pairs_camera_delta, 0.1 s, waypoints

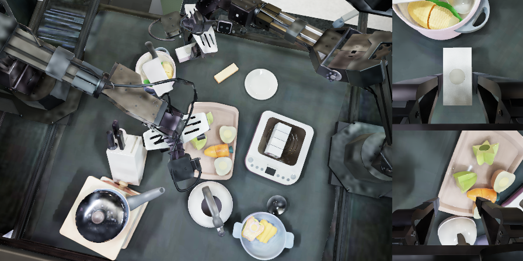R -26 23 666, 24 28 93, 94 -30 -15, 55. L -19 -237 773, -37 32 87, -35 -92 19, 34. Camera 759, 0 -18 -98

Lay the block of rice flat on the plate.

R: rotation rx=-0.1 ry=+0.2 rz=-0.2 grip=-1 | L: position x=+3 y=-6 z=-8 rotation rx=+0.5 ry=+0.0 rz=+0.1 grip=-16
